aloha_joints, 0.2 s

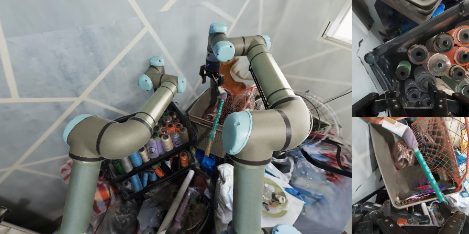R joints 88 -58 48 -81 -90 -127, 718 -199 322, 0 0 -100, -82 -58 0, 88. L joints 64 -46 51 -96 -90 -110, 767 84 167, 1 0 -100, -100 8 -1, 55. Camera -50 47 905, 69 -4 -72, -10 -99 -3
[1.122, -0.803, 0.889, -1.674, -1.570, -1.923, 0.63, 1.527, -1.008, 0.834, -1.408, -1.568, -2.211, 1.00]

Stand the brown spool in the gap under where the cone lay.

[1.132, -0.933, 0.984, -1.641, -1.570, -1.914, 0.92, 1.527, -1.008, 0.834, -1.408, -1.568, -2.211, 1.00]
